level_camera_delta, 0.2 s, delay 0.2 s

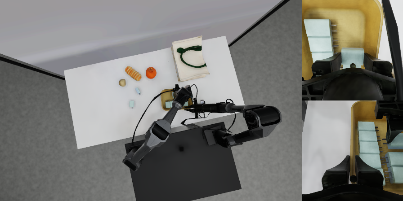R 258 832 -9, -79 61 -4, -9 -5 99, 8. L 180 840 95, -2 100 9, -9 -10 99, 47. Camera 895, -1 100 6, 100 1 0

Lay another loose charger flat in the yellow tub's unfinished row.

R500500500500500500494 L504515502500500499494
